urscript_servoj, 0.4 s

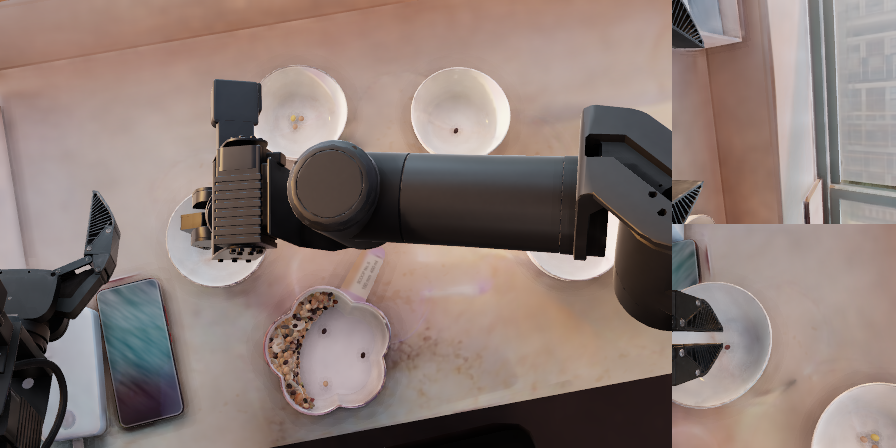R joints -71 -5 96 -73 -154 6 -59, 426 149 58, 10 24 -97, -15 -96 -25, 12. L joints 22 23 13 -136 26 39 -3, 474 296 211, 94 -14 -31, -15 -99 -1, 108. Camera 208 54 998, 22 -4 -98, -18 -98 0
servoj([-1.2388, -0.0845, 1.6792, -1.2766, -2.6912, 0.1086, -1.0374]) # right
rq_move(228) # right
servoj([0.3813, 0.3973, 0.2330, -2.3699, 0.4490, 0.6784, -0.0505]) # left
rq_move(0) # left

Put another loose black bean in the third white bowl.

servoj([-1.3029, -0.2072, 1.6631, -1.5192, -2.6757, 0.3277, -1.2047]) # right
rq_move(229) # right
